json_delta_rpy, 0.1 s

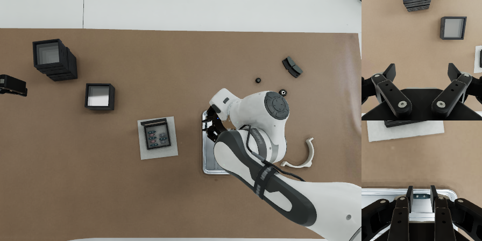R 536 -106 57, -2 36 -93, 100 1 -2, 28. L 581 421 315, 3 -1 -100, 0 -100 1, 88. Camera 427 7 886, 15 -3 -99, 0 -100 3

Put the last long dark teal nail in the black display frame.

{"right": {"position": {"x": -3.4, "y": 7.3, "z": -0.1}, "rotation": {"roll": -1.7, "pitch": 0.3, "yaw": -3.8}, "grip": 0.00}}
